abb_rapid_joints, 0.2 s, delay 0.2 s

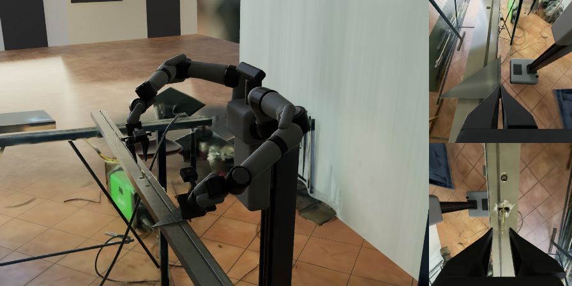R joints -95 36 -74 -98 40 48 -65, 464 -14 1141, -9 27 -96, 100 -1 -10, 30. L joints -68 84 -73 -76 49 -27 -86, 412 376 1108, 3 -70 -71, -100 -5 0, 3. Torso joints 675. Base. Camera 830 1650 1817, -34 -88 -34, -93 36 0
T_ROB_R: MoveAbsJ [-94.7,36.1,-74.5,-98.0,40.3,48.1,-65.1], vmax, fine, tool0;
T_ROB_R: g_MoveTo 30.2;
T_ROB_L: MoveAbsJ [-67.7,83.6,-72.6,-75.7,48.9,-27.2,-85.7], vmax, fine, tool0;
T_ROB_L: g_MoveTo 3.0;
Set_torso [675.3];
Set_base [0.0,0.0,0.0];

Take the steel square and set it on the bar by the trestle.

T_ROB_R: MoveAbsJ [-94.8,36.1,-74.6,-97.8,40.2,48.2,-65.2], vmax, fine, tool0;
T_ROB_R: g_MoveTo 31.6;
T_ROB_L: MoveAbsJ [-67.7,83.6,-72.9,-75.7,48.8,-27.4,-85.6], vmax, fine, tool0;
T_ROB_L: g_MoveTo 0.0;
